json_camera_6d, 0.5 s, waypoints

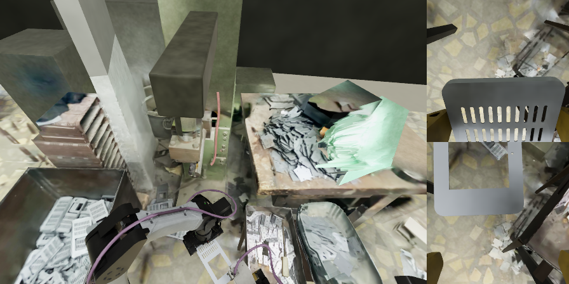R 89 469 627, -28 34 90, 83 -39 40, 93. L -37 374 742, -2 70 71, 82 -39 42, 83. Camera 822, 1 -70 -72
{"right": {"position": [0.089, 0.469, 0.627], "rotation": [-0.491, -0.854, 0.170, 0.826, -0.395, 0.403], "gripper": 0.093}, "left": {"position": [-0.037, 0.374, 0.742], "rotation": [-0.574, -0.592, 0.566, 0.819, -0.395, 0.417], "gripper": 0.083}}

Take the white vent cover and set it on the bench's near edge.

{"right": {"position": [0.081, 0.465, 0.620], "rotation": [-0.492, -0.858, 0.150, 0.824, -0.403, 0.399], "gripper": 0.094}, "left": {"position": [-0.033, 0.375, 0.744], "rotation": [-0.579, -0.585, 0.568, 0.815, -0.404, 0.415], "gripper": 0.068}}
